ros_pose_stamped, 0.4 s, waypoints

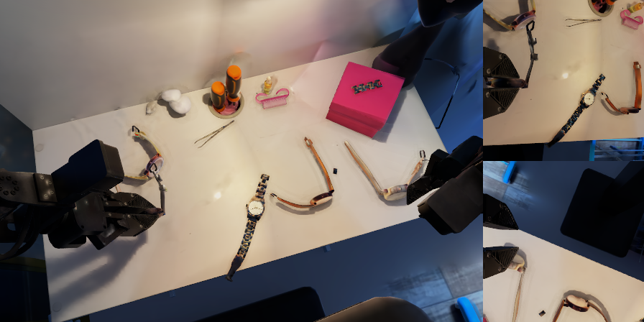R 224 -310 89, -4 10 -99, 93 38 0, 22. L 326 127 88, 1 -50 -87, -99 -10 5, 11. Camera 163 13 698, 33 -9 -94, -27 -96 0
right_pose: {position: {x: 0.2240, y: -0.3095, z: 0.0886}, orientation: {x: -0.558, y: -0.828, z: -0.030, w: 0.043}}
right_gripper: {position: 0.0216}
left_pose: {position: {x: 0.3256, y: 0.1274, z: 0.0883}, orientation: {x: 0.720, y: -0.643, z: 0.176, w: 0.190}}
left_gripper: {position: 0.0112}

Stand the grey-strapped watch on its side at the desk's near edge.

right_pose: {position: {x: 0.2242, y: -0.3098, z: 0.0889}, orientation: {x: -0.557, y: -0.829, z: -0.030, w: 0.043}}
right_gripper: {position: 0.0214}
left_pose: {position: {x: 0.2761, y: 0.1176, z: 0.0784}, orientation: {x: 0.689, y: -0.677, z: 0.164, w: 0.199}}
left_gripper: {position: 0.0000}
